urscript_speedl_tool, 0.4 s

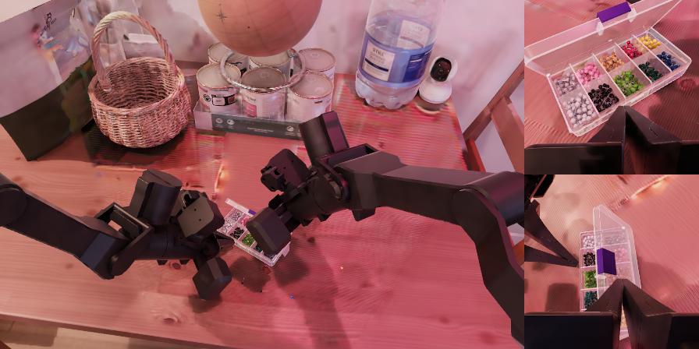R 17 556 407, -54 78 33, 63 11 77, 0. L -60 608 383, 68 63 38, 45 5 -89, 0. Camera 632, 0 75 67, 100 0 0

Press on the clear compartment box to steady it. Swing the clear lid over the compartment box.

speedl(in_tool([-0.020, -0.035, 0.014, 0.01, 0.04, 0.02]), a=5) # right
rq_move(255) # right
speedl(in_tool([0.000, 0.003, 0.002, 0.00, 0.00, 0.00]), a=5) # left
rq_move(255) # left
